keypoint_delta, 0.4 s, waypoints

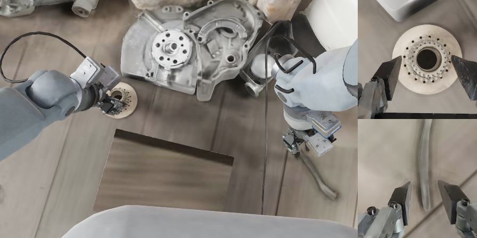R 303 1168 253, 21 94 -28, -80 0 -60, 34. L -159 1155 395, 29 91 30, 72 0 -70, 61. Camera 1186, 0 96 28, 100 0 0

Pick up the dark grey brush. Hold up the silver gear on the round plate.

R500508500496501498503501504 L502503501498500501505500496
